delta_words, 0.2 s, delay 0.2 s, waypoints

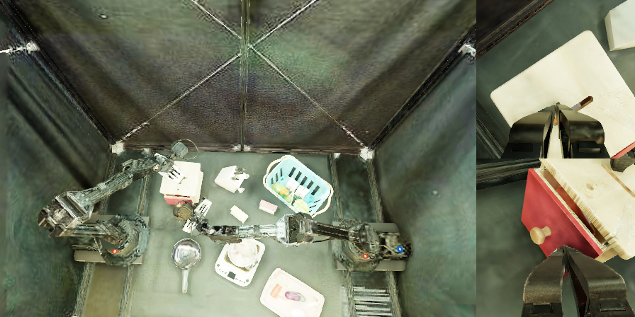R -208 1188 358, -59 45 68, 60 -33 73, 0. L -252 1136 474, 20 95 24, 78 0 -63, 0. Camera 1259, 0 90 43, 100 0 0

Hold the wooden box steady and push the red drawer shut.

R up 16 away 16 tipleft 1 L left 2 down 8 near 2 tipnear 2 tipleft 1
